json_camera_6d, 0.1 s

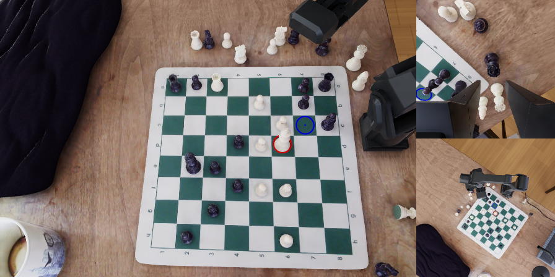R 214 -189 594, 13 41 90, 71 -67 20, 29. Camera 578, -8 -37 -93
{"arm": {"position": [0.214, -0.189, 0.594], "rotation": [-0.688, -0.616, 0.383, 0.713, -0.671, 0.202], "gripper": 0.029}}

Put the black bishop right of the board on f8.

{"arm": {"position": [0.211, -0.190, 0.604], "rotation": [-0.692, -0.617, 0.374, 0.711, -0.672, 0.206], "gripper": 0.030}}
